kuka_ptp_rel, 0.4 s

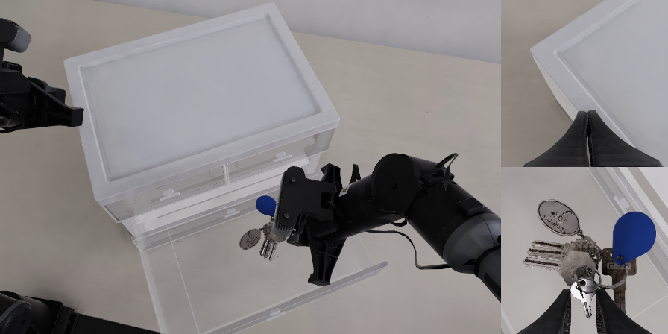R joints 38 84 -49 31 52 -78, 199 -79 137, -4 43 -90, 100 2 -3, 17. L joints -10 56 -54 0 52 -1, 266 263 282, 64 -7 -77, -10 -99 1, 0. Camera 12 -49 708, 44 9 -89, 21 -98 0

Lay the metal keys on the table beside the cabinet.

R: PTP_REL {A1 0.06, A2 0.05, A3 -0.14, A4 -0.02, A5 -0.02, A6 0.15}
R: GRIP(0.0)
